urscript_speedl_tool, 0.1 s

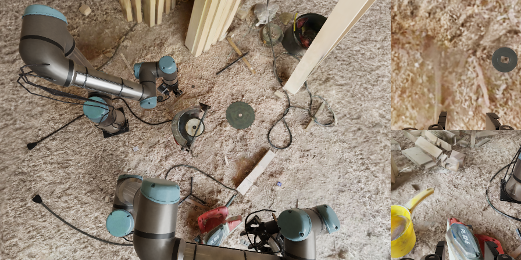R 196 840 -225, -61 70 -37, -52 0 86, 48. L -127 1121 501, -1 100 -1, -74 0 68, 46. Camera 1172, 0 97 23, 100 0 0

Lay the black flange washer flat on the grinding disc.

speedl(in_tool([0.000, 0.000, 0.000, 0.00, 0.00, 0.00]), a=5) # right
rq_move(116) # right
speedl(in_tool([0.000, 0.000, 0.000, 0.00, 0.00, 0.00]), a=5) # left
rq_move(121) # left
